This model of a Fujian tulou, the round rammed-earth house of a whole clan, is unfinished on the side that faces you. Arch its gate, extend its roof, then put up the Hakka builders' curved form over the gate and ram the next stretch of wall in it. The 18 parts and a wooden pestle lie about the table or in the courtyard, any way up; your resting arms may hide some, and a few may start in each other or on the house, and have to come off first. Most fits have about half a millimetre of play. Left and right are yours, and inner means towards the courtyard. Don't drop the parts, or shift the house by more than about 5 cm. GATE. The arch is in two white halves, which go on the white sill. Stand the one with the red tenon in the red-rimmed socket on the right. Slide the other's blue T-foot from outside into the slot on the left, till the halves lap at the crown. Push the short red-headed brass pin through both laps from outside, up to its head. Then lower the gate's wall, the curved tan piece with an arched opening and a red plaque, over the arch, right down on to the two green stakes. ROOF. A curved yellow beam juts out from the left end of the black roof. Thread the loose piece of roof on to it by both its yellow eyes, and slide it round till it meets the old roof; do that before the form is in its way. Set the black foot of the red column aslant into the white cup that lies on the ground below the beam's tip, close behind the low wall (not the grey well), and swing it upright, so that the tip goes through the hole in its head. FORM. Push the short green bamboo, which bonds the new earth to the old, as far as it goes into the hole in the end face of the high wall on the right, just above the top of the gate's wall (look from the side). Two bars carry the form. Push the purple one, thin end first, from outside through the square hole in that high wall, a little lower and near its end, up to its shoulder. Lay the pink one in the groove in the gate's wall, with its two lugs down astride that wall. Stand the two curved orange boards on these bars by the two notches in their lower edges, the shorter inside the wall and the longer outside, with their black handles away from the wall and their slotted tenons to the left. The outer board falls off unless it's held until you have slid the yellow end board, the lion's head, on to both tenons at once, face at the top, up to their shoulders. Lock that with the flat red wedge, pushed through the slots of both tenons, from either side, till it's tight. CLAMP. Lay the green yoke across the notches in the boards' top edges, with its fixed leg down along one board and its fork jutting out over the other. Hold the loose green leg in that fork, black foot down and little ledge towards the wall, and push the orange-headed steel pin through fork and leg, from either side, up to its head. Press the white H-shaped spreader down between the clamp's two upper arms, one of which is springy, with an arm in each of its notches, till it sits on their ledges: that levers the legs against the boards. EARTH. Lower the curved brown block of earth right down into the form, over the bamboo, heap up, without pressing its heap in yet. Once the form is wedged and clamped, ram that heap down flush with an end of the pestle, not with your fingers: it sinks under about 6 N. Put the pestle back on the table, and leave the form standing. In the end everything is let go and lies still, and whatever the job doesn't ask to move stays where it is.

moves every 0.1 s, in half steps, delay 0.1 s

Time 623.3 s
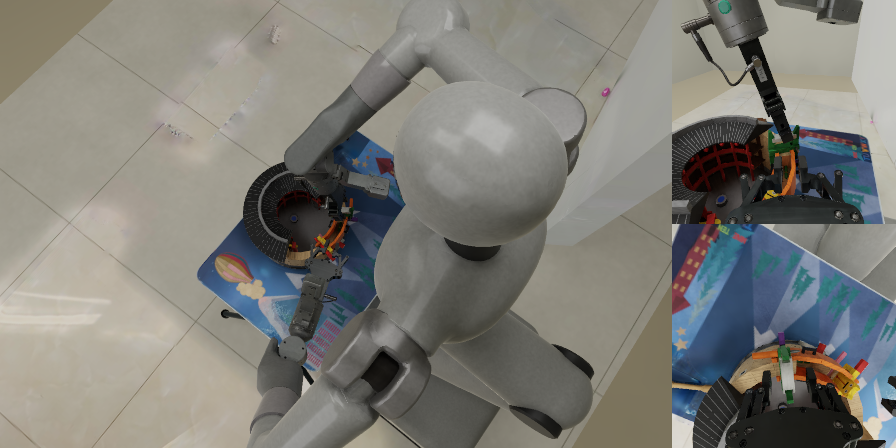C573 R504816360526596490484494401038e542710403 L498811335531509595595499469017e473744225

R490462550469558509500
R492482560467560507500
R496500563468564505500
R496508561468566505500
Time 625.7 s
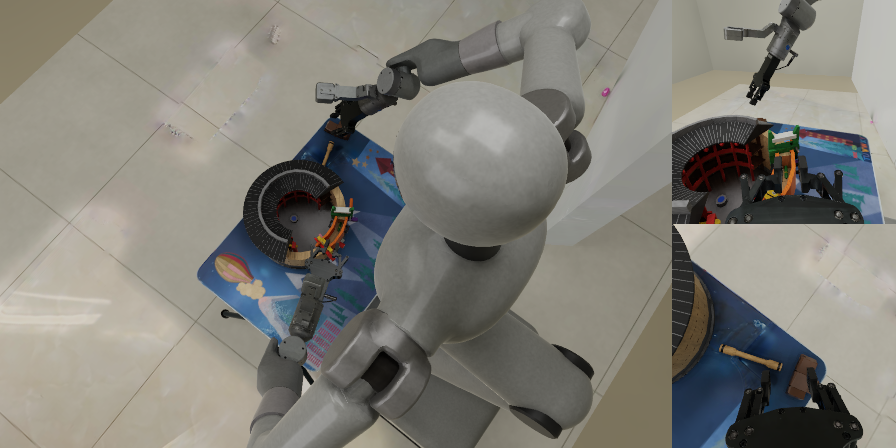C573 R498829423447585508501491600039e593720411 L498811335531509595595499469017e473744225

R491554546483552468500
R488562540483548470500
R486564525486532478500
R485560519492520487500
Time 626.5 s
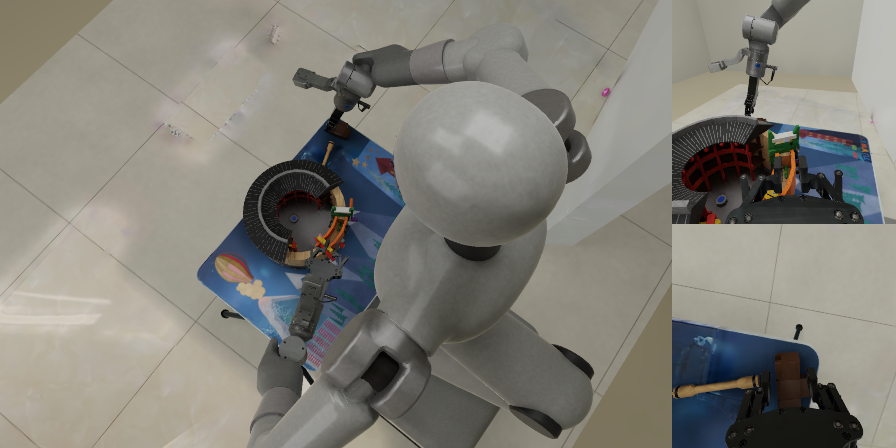C573 R496846433476597511540499592039e571732406 L498811335531509595595499469017e473744225

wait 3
R498514502
R496526503
R496530501
R498524500
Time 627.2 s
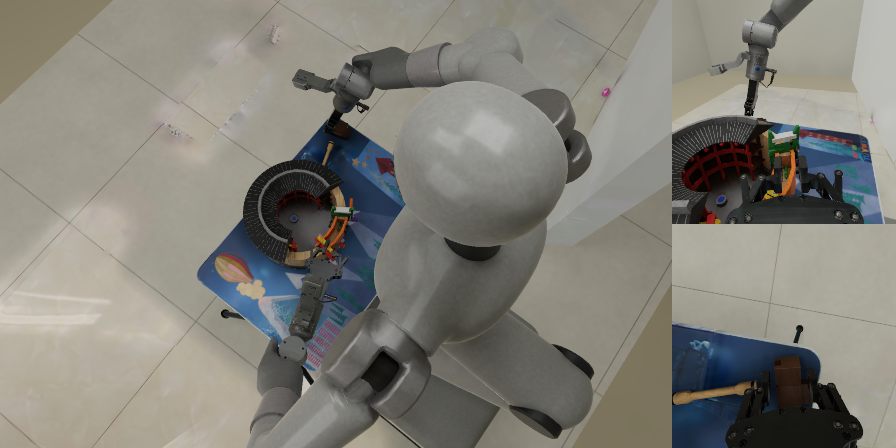C573 R495850434476597511541500591039e569733404 L498811335531509595595499469017e473744225

R498518502
R498516502
R498516500
R498516500
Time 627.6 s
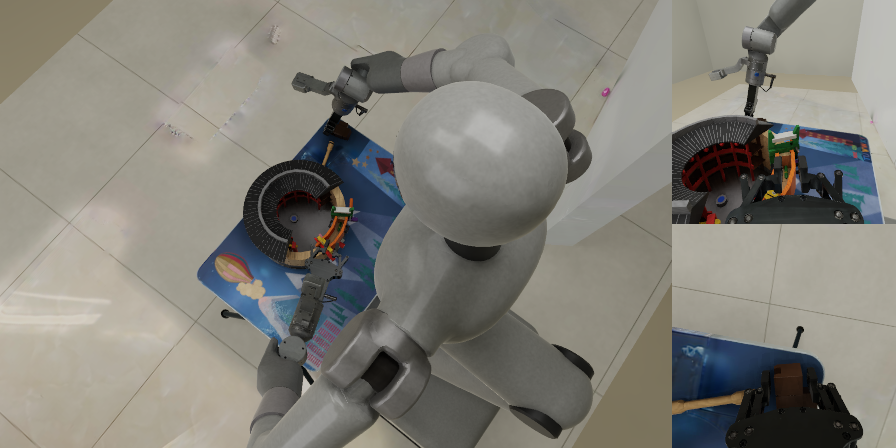C573 R494853434476597511541500591039e565735402 L498811335531509595595499469017e473744225

R498514500
R498510500500500498495
R500506500500500498495
R500502500500500500462
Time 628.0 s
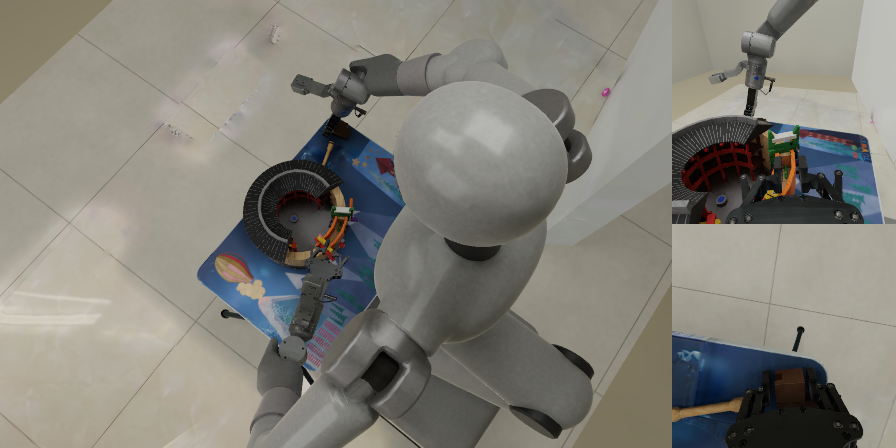C573 R494855434477597511541500591037e563737400 L498811335531509595595499469017e473744225

R500500502500500500465
R500500502500500500472
R500500502500500500472
R500500502500498500472
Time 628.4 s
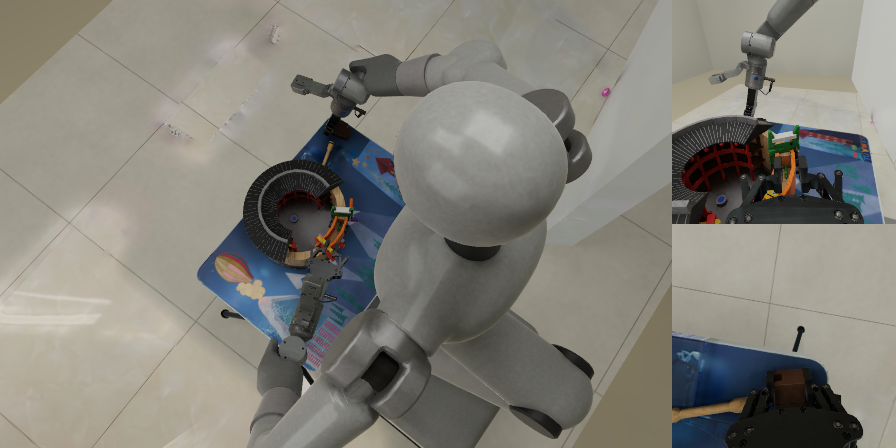C573 R494856434477597511541500591029e562737400 L498811335531509595595499469017e473744225

hold
hold
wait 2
R501476496504496501490 L490494486499510516508
R500452490509492503490 L481488473499520533508
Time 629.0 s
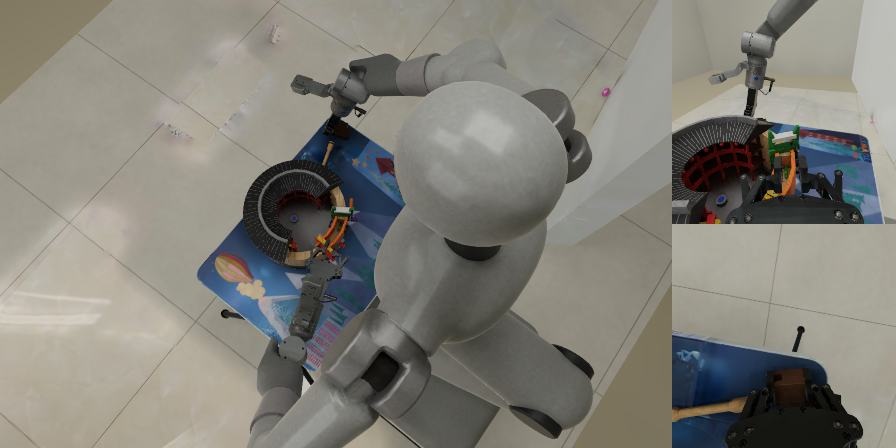C573 R494855434477597511540499592029e564736401 L498811335533509594594501467018e472743224

R493418473519476507490 L464482467500526547506
R489398457528464510490 L463480470501530555500
R489388445534452513490 L461480470501532559500
R491386443539446514490 L465482471501534559500
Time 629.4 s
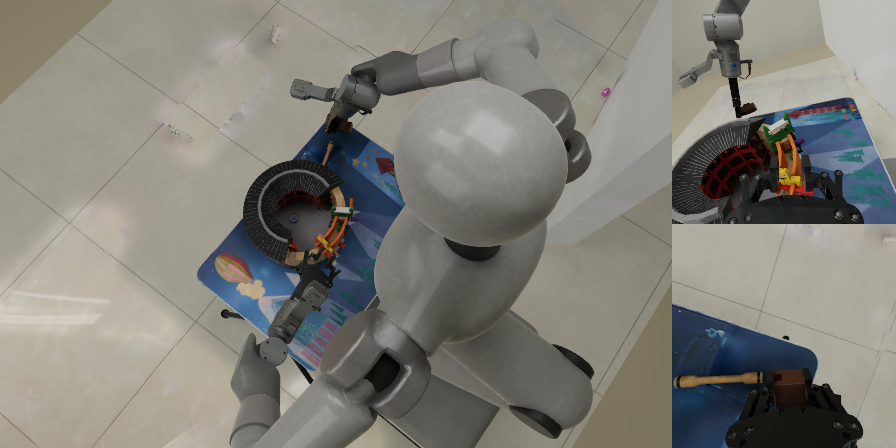C573 R494839429470593523522483596029e577728408 L494809327547524585580531448024e467735220

R492390440537444516490 L465480473501534559500
R495394444535444519490 L468480475500534559500
R498400448534444521490 L468480475500534559500
R498406450534442521490e565456501 L468480475501534557500
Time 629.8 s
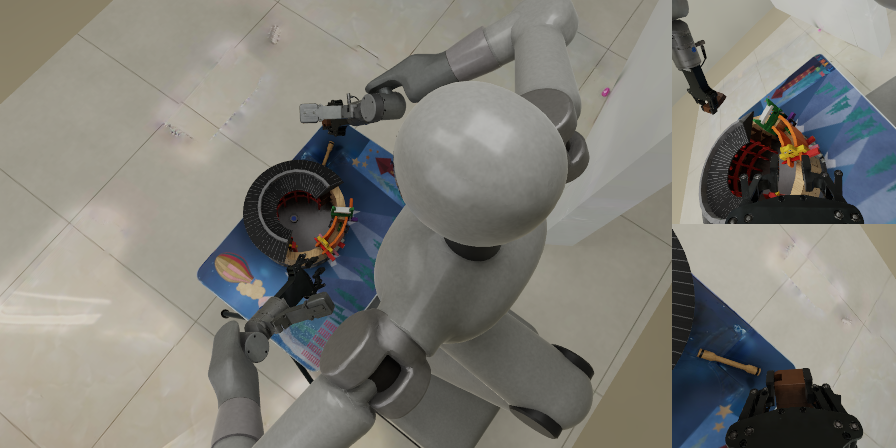C573 R492820420451581531491460591029e590719413 L490807322553543573549555433024e463726217

R499416445532440519490e562460498 L467480471501536557500
R500424439528442520490 L467480471500536559500
R501436431526442520490 L465480471501532555500
R498442427526440520490 L467480471502530548500
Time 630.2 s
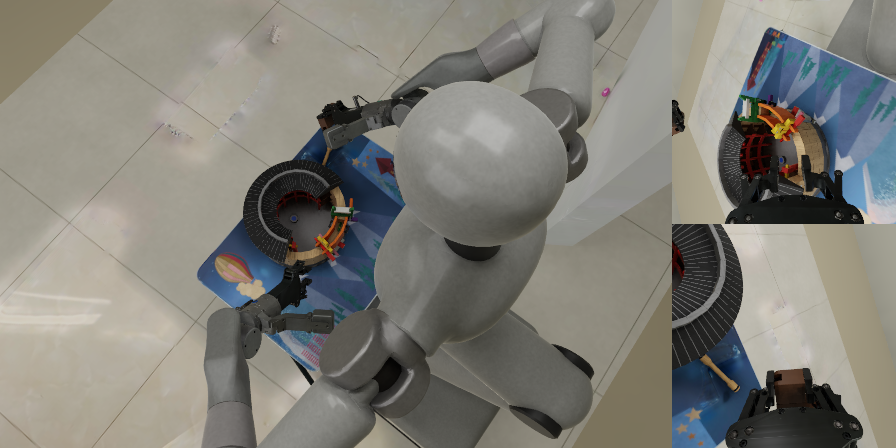C573 R491800407425563520462434564029e602709412 L483804314547567558498566425024e462716212

R499458419523438518490 L474494478500520536500
R499470417523438518490 L484504488500512524500
R498484413523438516490 L493506495500506510500
R498494415521438515490 L495502497
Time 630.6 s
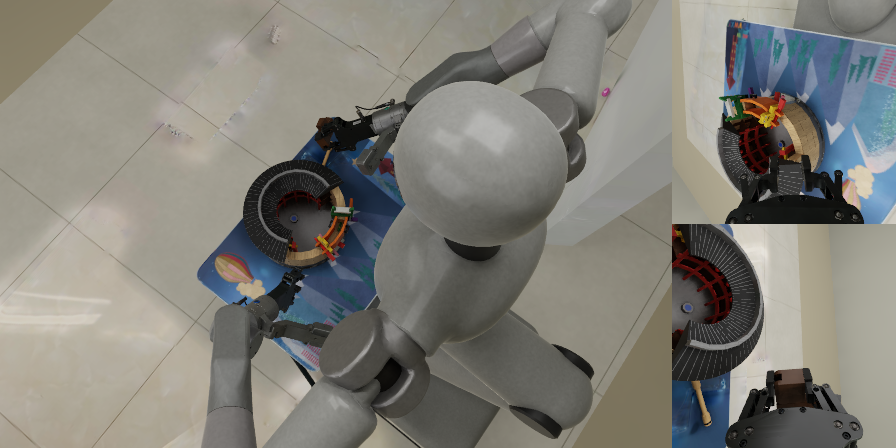C573 R491792389414550492450418529029e606706412 L479804310538576552473563427024e463712210

R496498412519436515490
R496498412521436515490
R493500410520434513490
R493502408520434511490
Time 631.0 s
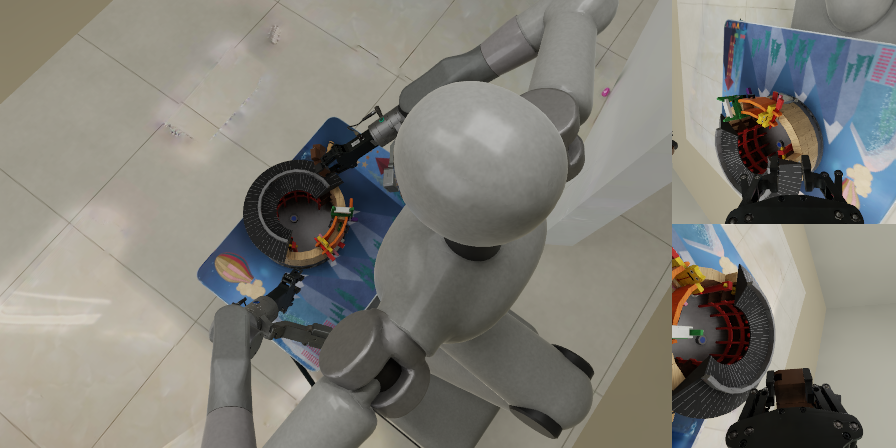C573 R491792370421544458454411493029e600708413 L479804310538577552473563427024e463712210

R491510408520434509490e434526507
R493516406520434509490e424530504
R490530404519434507490
R492542402521432505490
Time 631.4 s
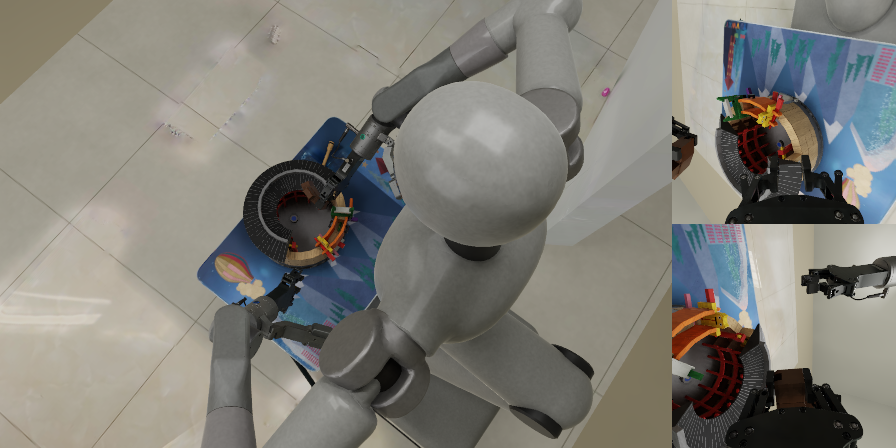C573 R492796351446549431471413461029e585712414 L479804310538577552473563427024e463712210

R490560404523434504490
R493572406525436502490
R493574410522442500490
R490570416520448501490
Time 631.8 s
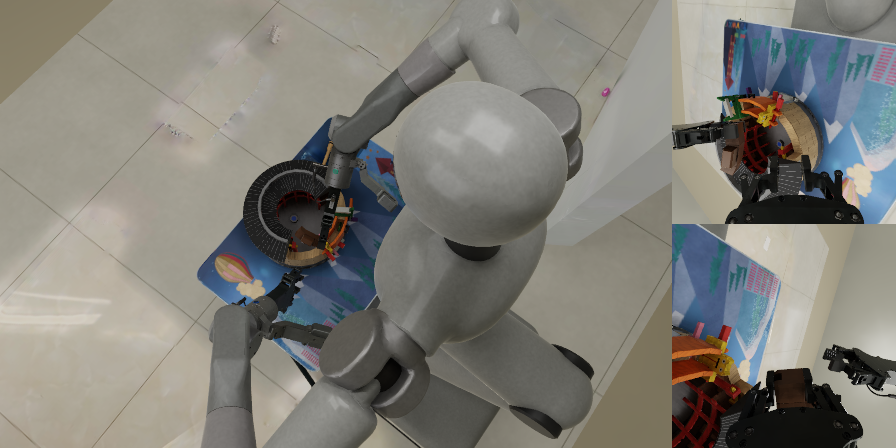C573 R491809332480560423496421439029e561718410 L478804310538577552473563427024e463712210

R488546429514466502490
R488522437508480501490
R493508467504490499490
R498502488
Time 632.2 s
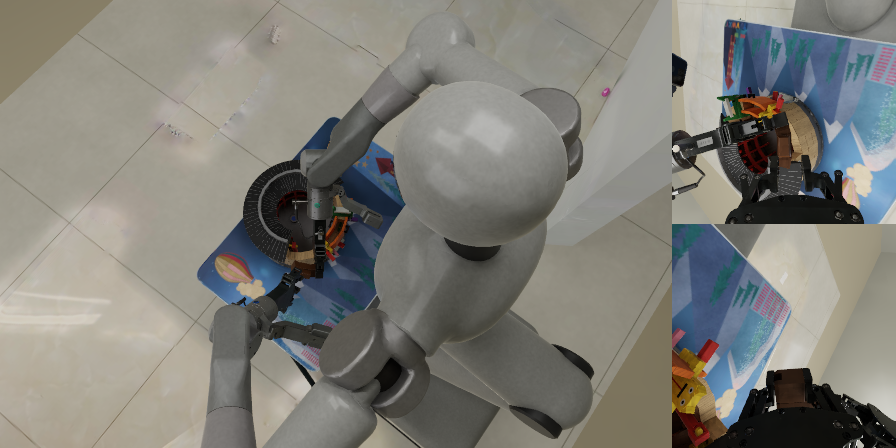C573 R489817319497567426511427433029e545722401 L478804310538577552473563427024e463712210

hold
hold
hold
L505510507
L510518513
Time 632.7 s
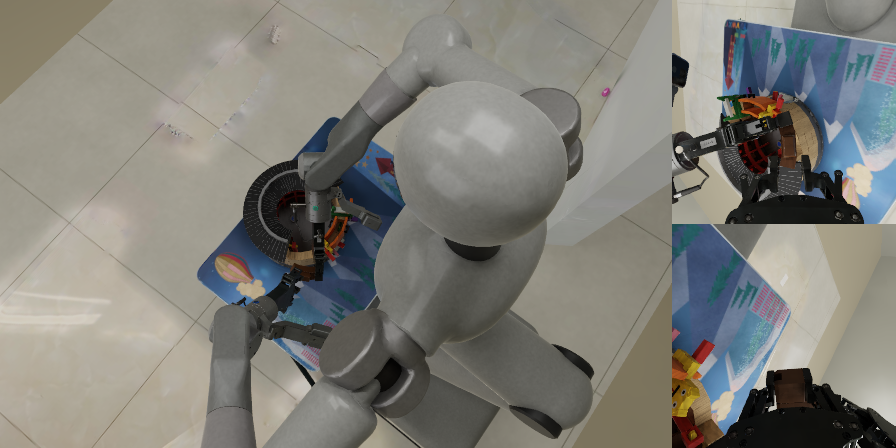C573 R489817319497568426511427433029e543723400 L478804310537577552473563427024e463712210

L514522514502500498500
L515520506
L515518504
L513514504
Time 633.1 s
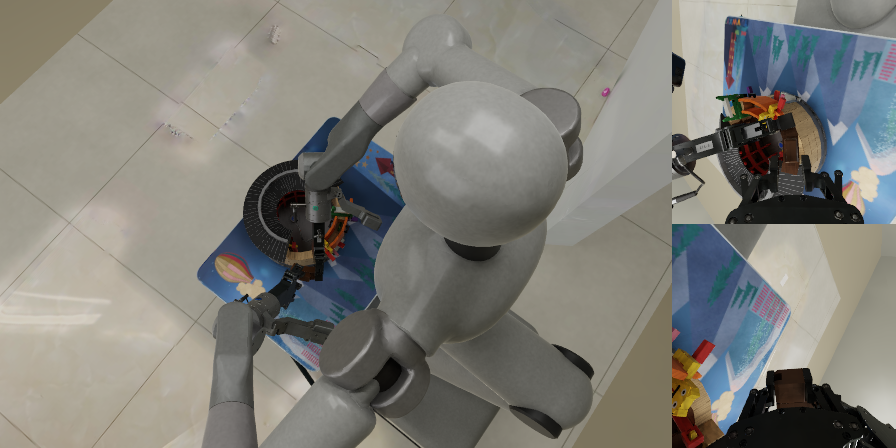C573 R489818319497568426511427433029e543723400 L479807313537576553473564428024e462715212

L513514504
L512514502
L512516502
L510512498
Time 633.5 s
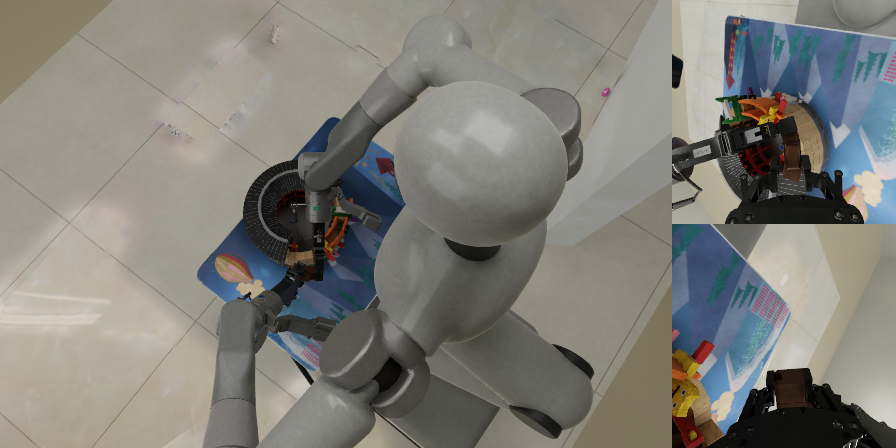C573 R489817319498568426511427433029e543723400 L480809315537576554473564428024e462717213

L510508496498500498495
L510508496498500498495
L510508496498500498477
L508506497498500498479
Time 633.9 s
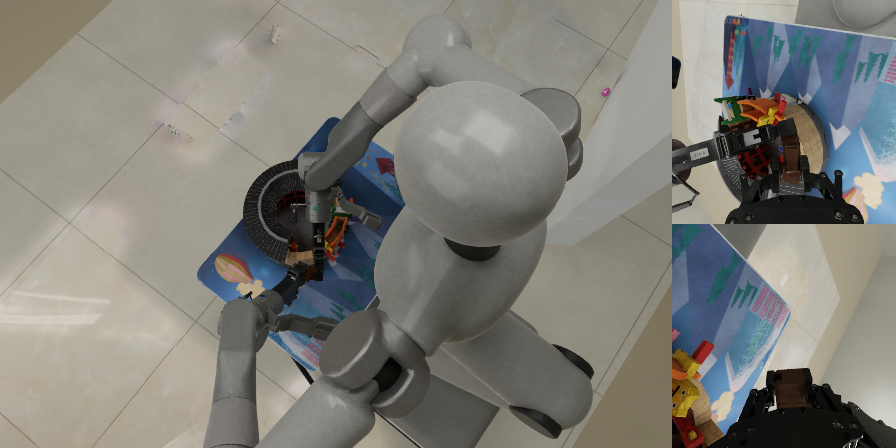C573 R489817319497567426511427433029e543723400 L481809315537576553474564428018e462717213

L508502499500500498486
L508504499500500498486
L508504499500502498486
L508502499
L506500499
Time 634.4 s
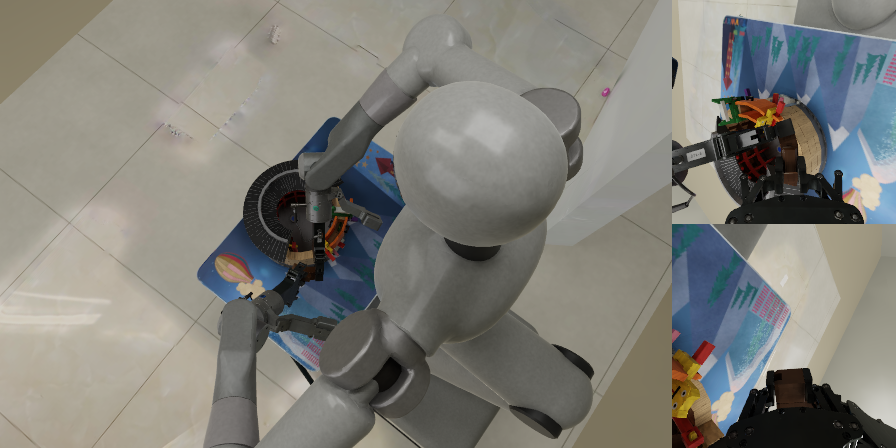C573 R489818319498568426511427433029e543723400 L481810314538576553474564427014e462718214

L506500499
L506500499
L504500499
L504500499
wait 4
R498500500500500500514
R498500500500500500512
R496500501500500502510
L488500502
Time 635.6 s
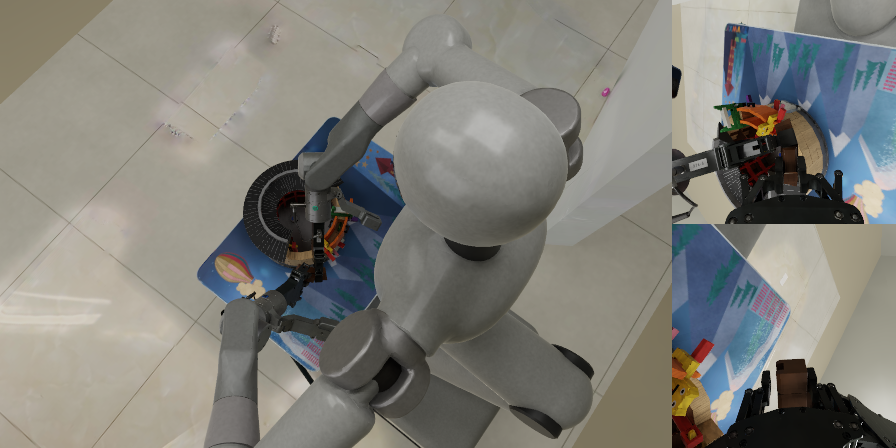C573 R489817319497567426512427433039e543723400 L483810314540576552474564428014e462718214

L488500502
R504500499 L490500502
L492500501
R505486517497504496500 L494498501
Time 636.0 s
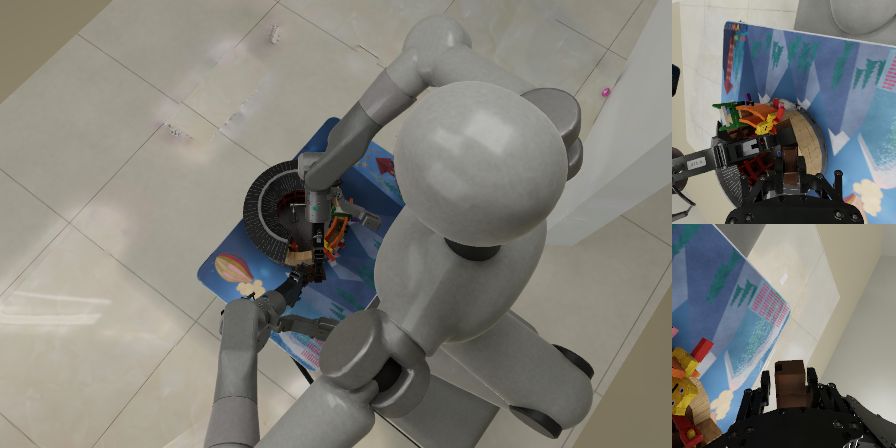C573 R489817319497567426512427433040e544722400 L482810314539576552474564427014e462718214

R508472535495506495500 L496498501
R517472544482524489500
R529478540468542481500
R544500535463552474500
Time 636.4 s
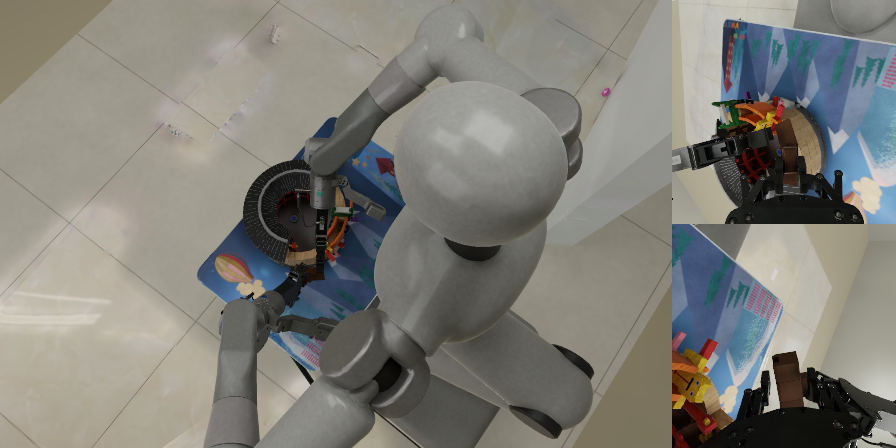C573 R491812325492560421499420439040e551721404 L482810314539576553474564427014e462718214

R545508529461554472500
R545516525459554472500 L501486506498492498490
R542520523459554472500 L502470510493486495490
R540524524461554472500 L515472528486472486490
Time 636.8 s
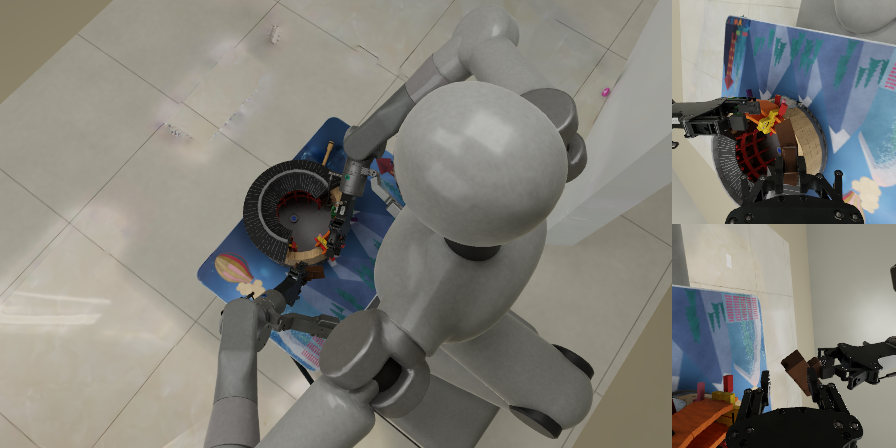C573 R499812330469539413465411472040e568727408 L482808315537576553478563425014e462718214

R540526522461552472500 L524480549478458479490
R538526522461552472500 L536488557476452476490
R538528520461554472500 L536492559475450474490
R538530520461554472500 L538496557475450472490
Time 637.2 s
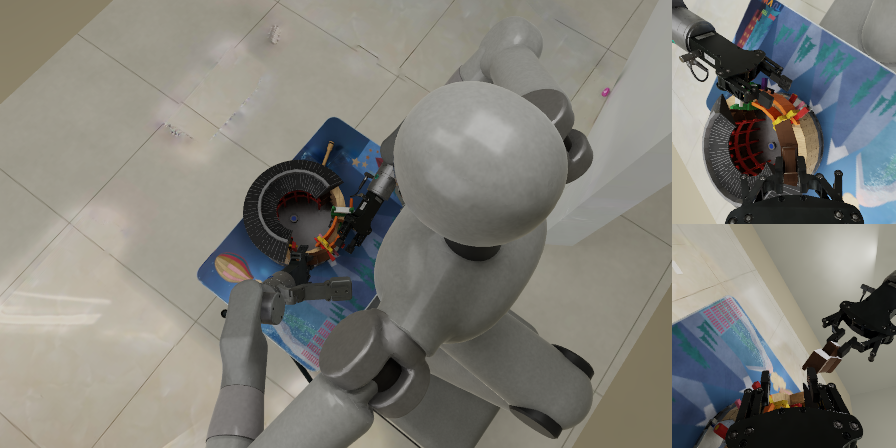C573 R505816335443523421446417515040e581733406 L486805324532580551513550414014e461722218

R539530518461552470500 L537498555473450472490
R537530518459552470500 L537500553473450474490
R537530516459552472500 L537500553476452476490e517568552
R539534516459552472500 L534504549480458477490e523566551
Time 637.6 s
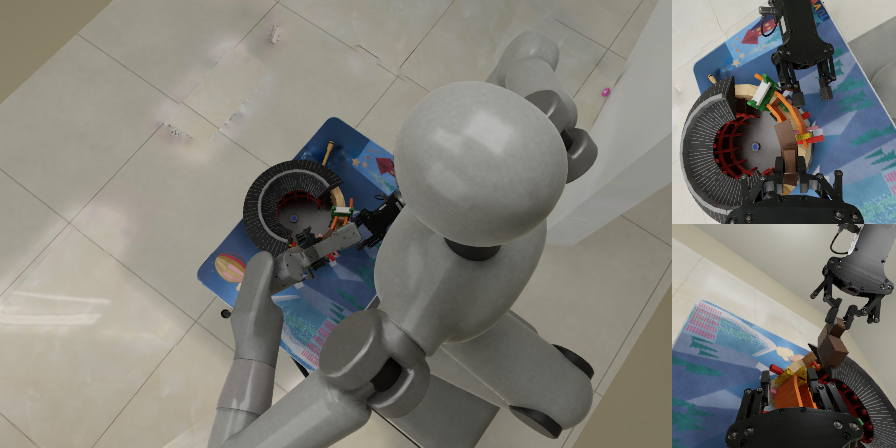C573 R510820339420517443446440558040e591738401 L491805334528584547553527420014e461733227

R539534516459552472500 L532508547482460477490
R539536516461552472500 L527516538483466481490
R536536512459552472500 L524518537487472484490
R536538508459548474500 L519522527490478487490
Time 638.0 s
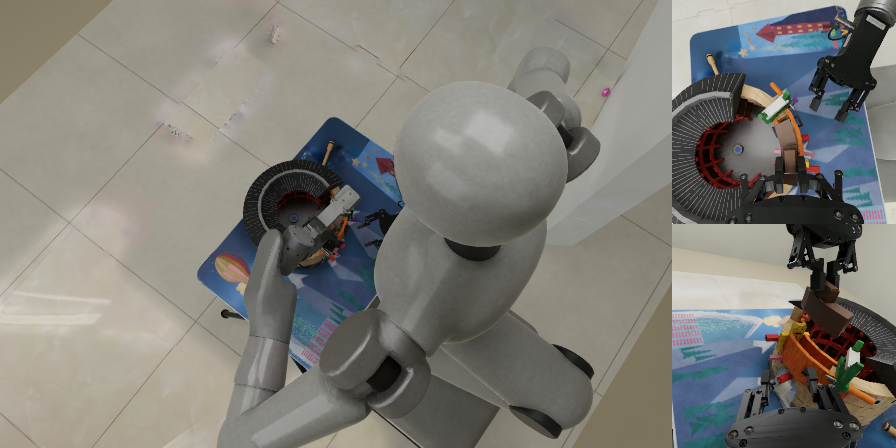C573 R517827345406522472467470589040e598743396 L497808343528586543576508435014e465744237

R534538509464544478500 L515526520490482489490
R530534507470536481500e524516472 L510532511495490495490
R525532506475530484500e522512476 L507536505
R514518502487518492500 L506524499
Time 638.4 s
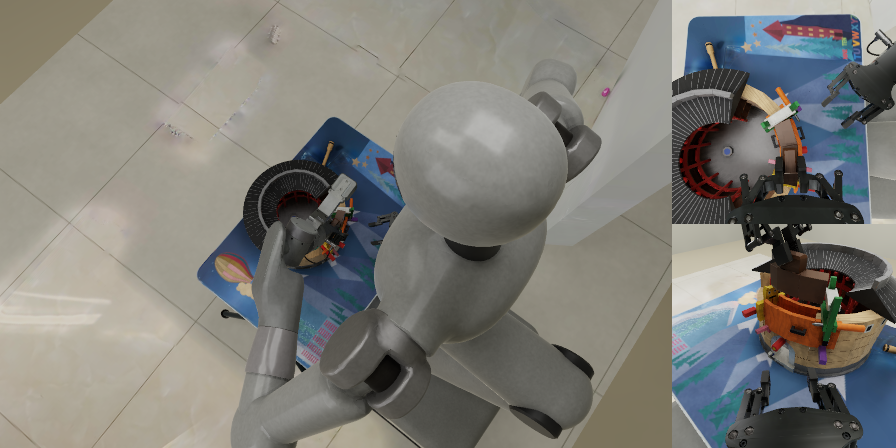C573 R523835348406533494493496600040e602746391 L498813346528587542583501444014e469749241

R505504495496504499500 L508510499
L508504499
L508504499
L508504499
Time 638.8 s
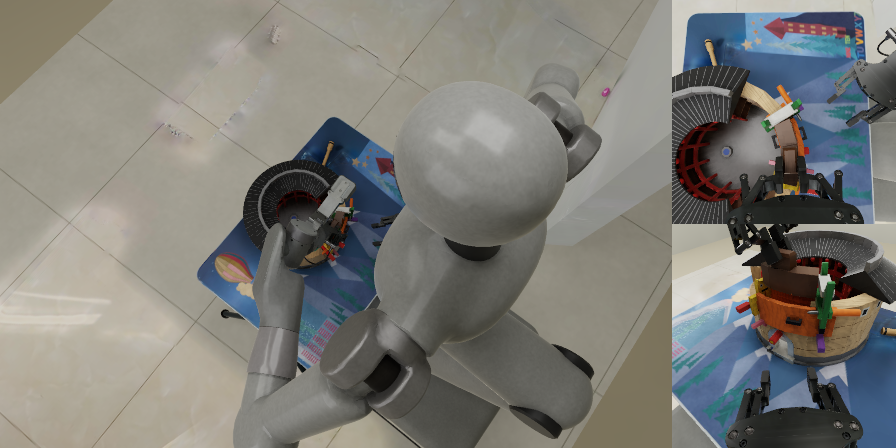C573 R524836348406534497497501600040e603747389 L498815346527586542583501444014e469750241

L508504499
L506502499
hold
hold
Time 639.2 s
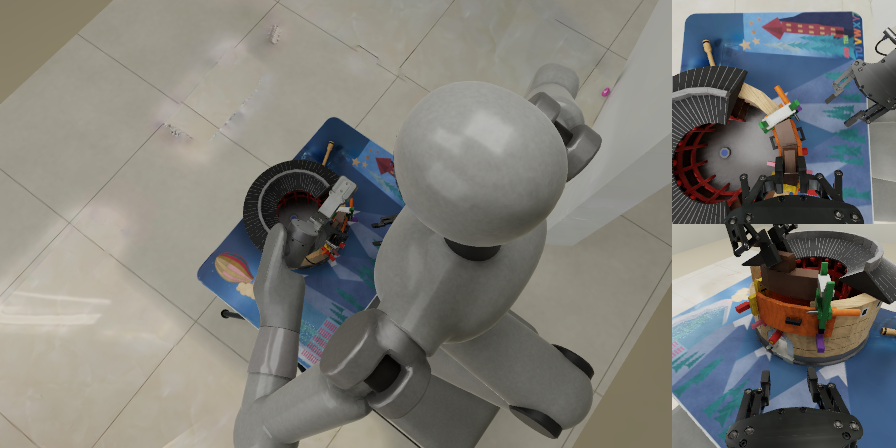C573 R524836348406534497497500600040e603747389 L499815346528587542583501444015e469750241

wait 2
L497502496499502496490
L494502491
L490502491
L493504495
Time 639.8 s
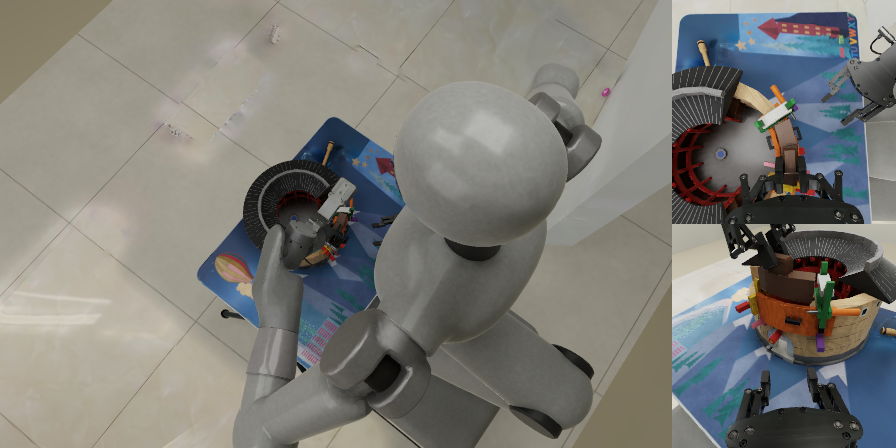C573 R524836348406534497497500600040e603747389 L499816345530586541582499442015e469750241

L493504497
L493508497
L494510499
L496510499
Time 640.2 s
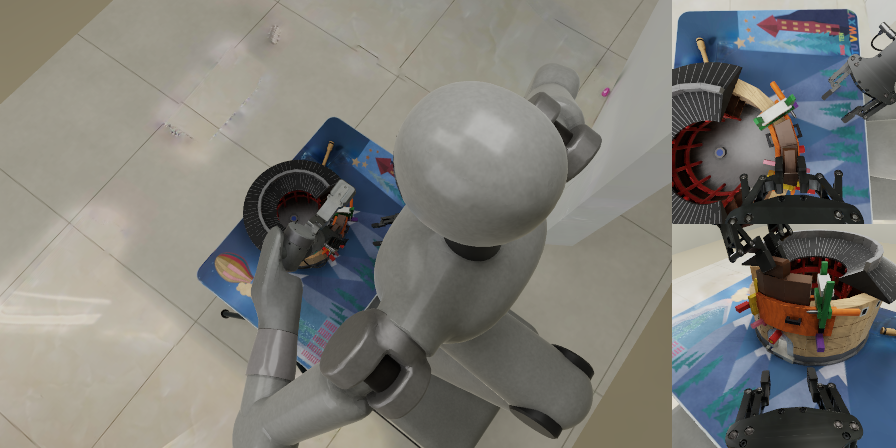C573 R524836348406534497497500600040e603747389 L499817345530586541582499442015e469749240

L496506499
L496504499
L496504499
L496504499
L496502499
L496502499
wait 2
L498502498500500498490
L498500498
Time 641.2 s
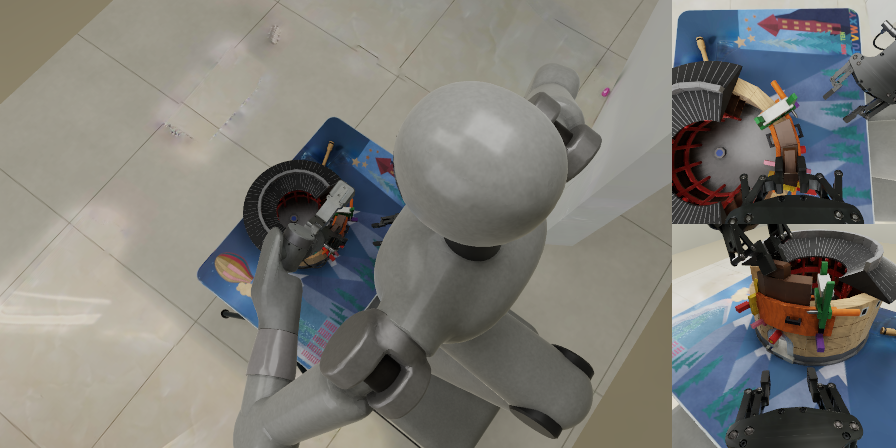C573 R524836348406534497497500600040e603747389 L498818345530586541582499443015e470750240

L500500502
L500504502
L500506502
hold
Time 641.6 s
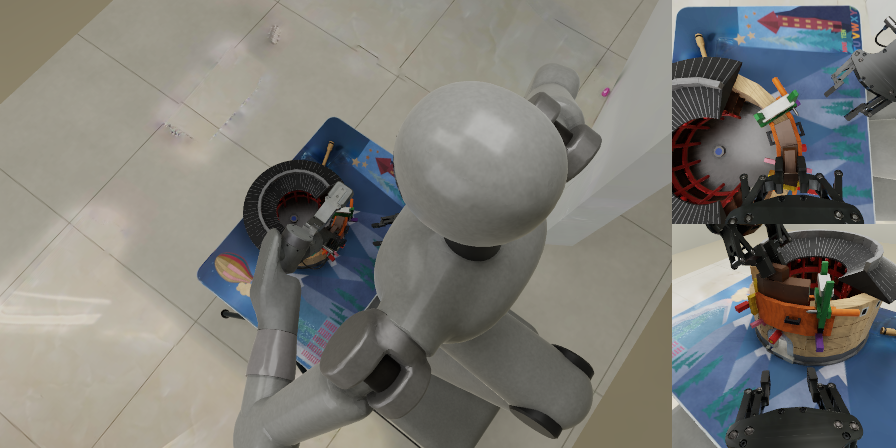C573 R524836348406534497497500600040e603747389 L498819344531586541582498443015e470750240

hold
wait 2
L502508502
L502516502
L502512500
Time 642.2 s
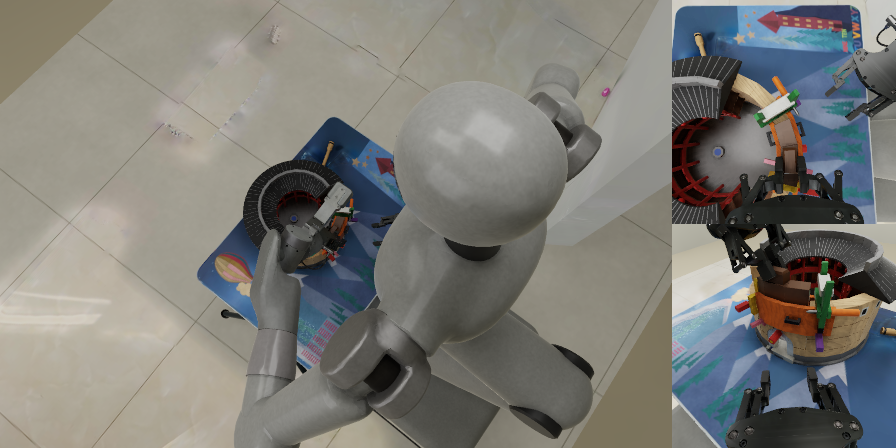C573 R524836348406534497497500600040e603747389 L498820345531586541582498443015e470750240

L502512500
L502514500
L502516500
L502510500
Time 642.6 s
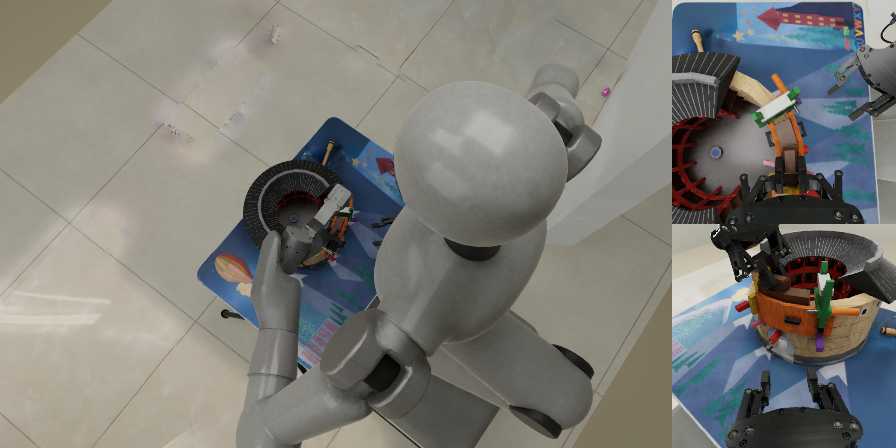C573 R524836348406534497497500600040e603747389 L498823345531586541582498443015e471750241

L502508500
L502510500
L502514500
L502512500
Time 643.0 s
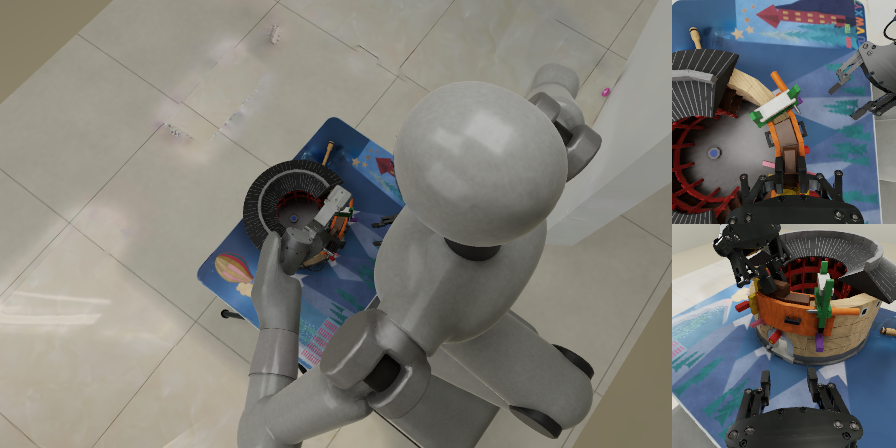C573 R524836348406534497497500600040e603747389 L498825345531586541582498443015e471751241

L502506500
hold
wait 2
L502500500500500500514
L500498500
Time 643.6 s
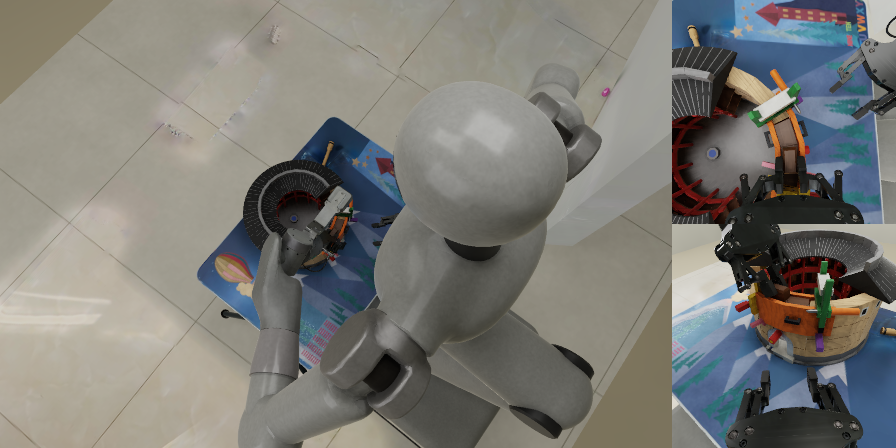C573 R524836348406534497497500600040e603747389 L498826345531586541582498443015e471751241

L500498500500500500510
hold
hold
hold
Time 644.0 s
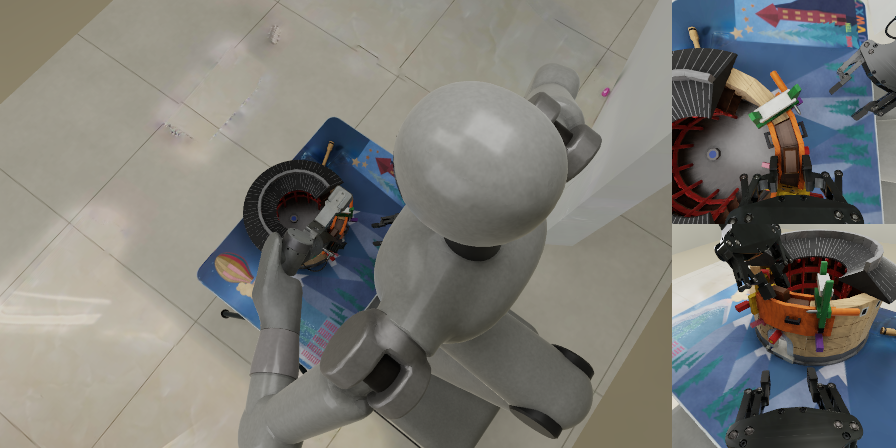C573 R524836348406534497497500600040e603746389 L498826345531586541582498443025e471751241

hold
R497500533491514493479 L495480497
R492498564481528485479 L491458493502502498500
R485490583473540482486 L465444473513508490500
R482488588468546479500 L438444455522512486500
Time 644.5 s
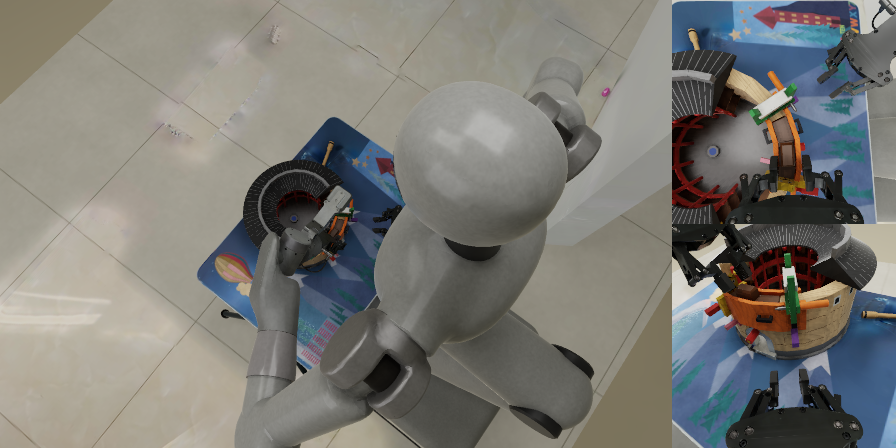C573 R524837357410542507512510599021e604744392 L497821343534584542581497441025e470749238

R481488584466550477500 L412466433525514482500
R478486579466550477500 L408484424529518477500
R475488571466550477500 L406510424525514480500
R471488570466550477500 L416526433523512482500
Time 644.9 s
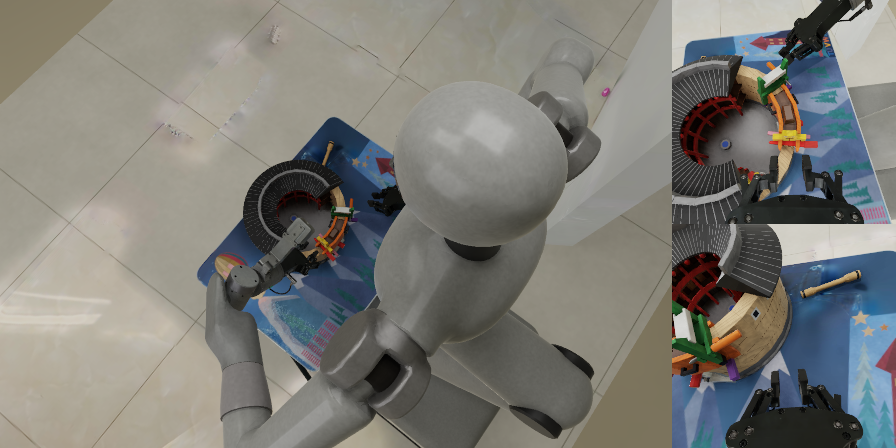C573 R522837375426563525551527582020e605737398 L483814330552568551572498430025e466739227

R464490567466550477500 L435528448516510487500
R460492567468550479500e489494510 L445526460511506492500
R454494564468550479500e481506505 L469510485508502497500
R451498561466550479500 L488502500
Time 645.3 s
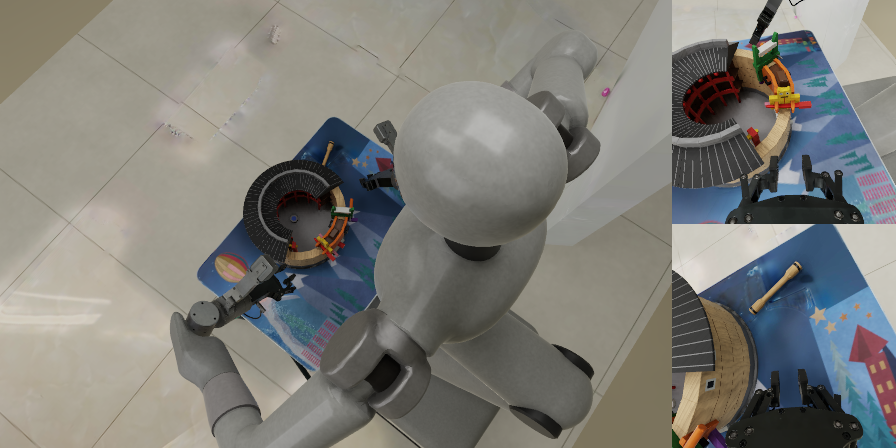C573 R518838388452582531582530549020e603734401 L471820319561558554567499425025e466740228

R443500562466550479500 L499494506
R440502565468550477500 L499494506
R431504564468550477500 L497494507
R428506565468552479500 L497494507
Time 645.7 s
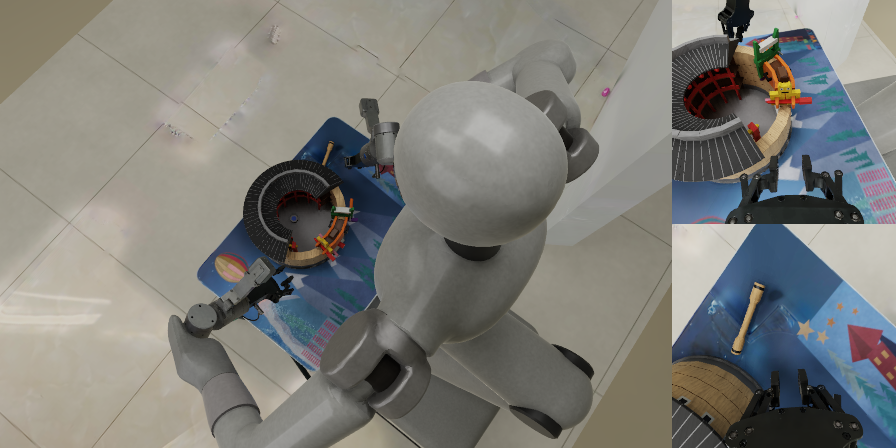C573 R510840400479596520598520508020e592738401 L470820319561558554567499426025e466740228

R428512565470548481500e395544467 L499496504e488490502
R429516562472544480500e379542455 L501498504e486488502
R448530541479534485500 L503504493
R458536529487520492500 L502500498
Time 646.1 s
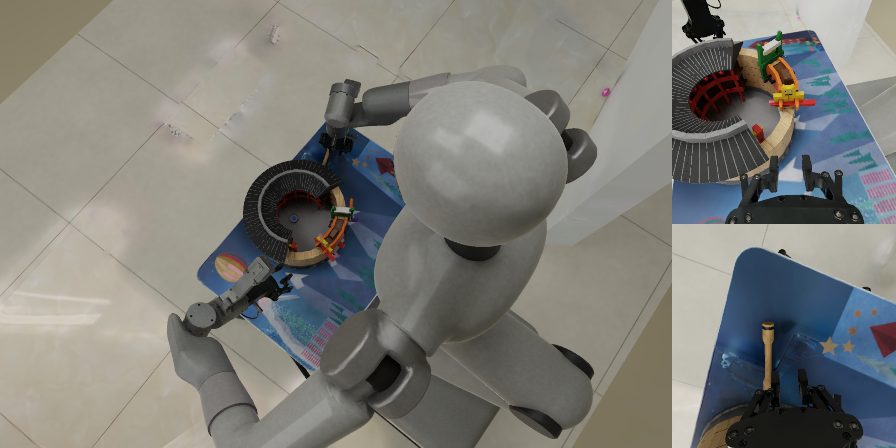C573 R499844411497600505597504476020e574745396 L470819320561558555567500426025e464739228

R480524513493508497500
R491504506e483508485
R496498501e498508490
R497502492
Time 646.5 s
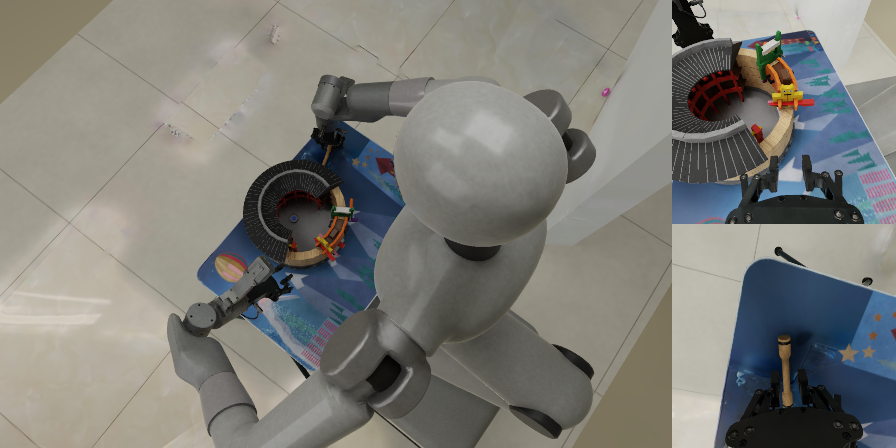C573 R494848415500600500595500467020e563746392 L470819320561558555567500426025e464738228

R497500496
hold
hold
hold
